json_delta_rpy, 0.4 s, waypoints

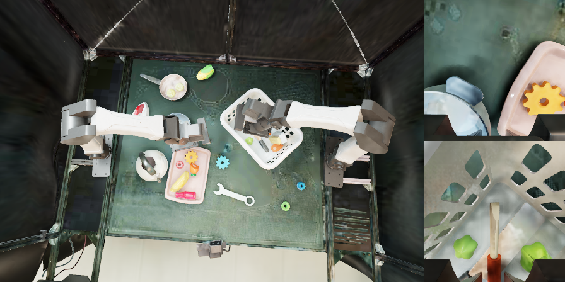R 107 -164 36, 3 26 -96, 99 -10 1, 30. L 44 167 34, 11 -11 -99, -96 -27 -8, 32. Camera -155 15 1030, 21 1 -98, 4 -100 0

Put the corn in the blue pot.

{"right": {"position": {"x": -18.4, "y": 10.3, "z": 98.2}, "rotation": {"roll": 10.5, "pitch": -1.0, "yaw": -2.4}}, "left": {"position": {"x": 30.4, "y": -15.8, "z": 73.6}, "rotation": {"roll": -13.1, "pitch": -3.9, "yaw": 5.0}, "grip": 0.43}}
